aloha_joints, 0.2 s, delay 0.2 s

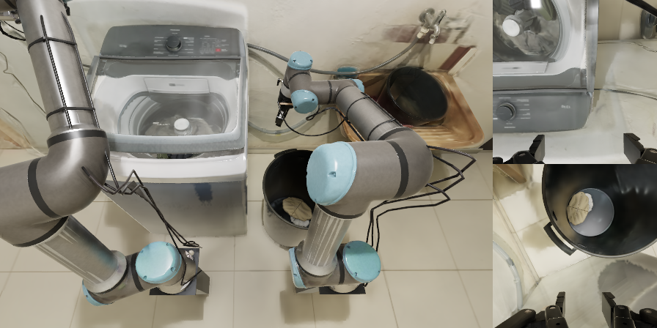R joints 94 -74 98 -116 -85 -61, 573 -107 828, 3 9 -100, -91 42 1, 44. L joints 109 -77 51 -97 -101 17, 617 594 1254, 57 -2 -82, 2 100 0, 87. Camera -125 49 1681, 49 -1 -87, 0 -100 1
[1.897, -1.338, 0.884, -1.698, -1.770, 0.290, 0.99, 1.634, -1.297, 1.704, -2.016, -1.489, -1.069, 0.50]

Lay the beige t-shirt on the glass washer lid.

[1.897, -1.338, 0.884, -1.698, -1.770, 0.290, 1.00, 1.595, -1.118, 1.935, -2.398, -1.555, -1.213, 0.50]
